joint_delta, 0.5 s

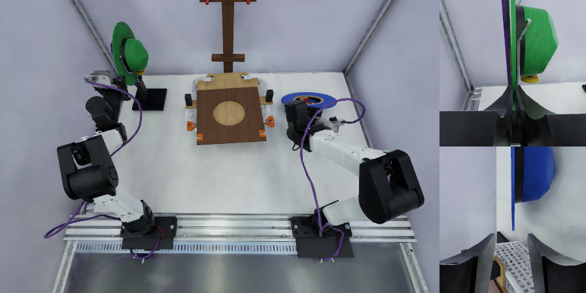R joints 20 84 46 -3 47 102, 403 -265 141, 74 -51 -45, -54 -5 -84, 40. L joints 18 97 48 64 20 -4, 486 404 259, 97 -3 24, -3 -100 -2, 4. Camera -117 18 842, 47 4 -88, 0 -100 -4

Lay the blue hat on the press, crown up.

R500500500500500500499 L500507496470499499528
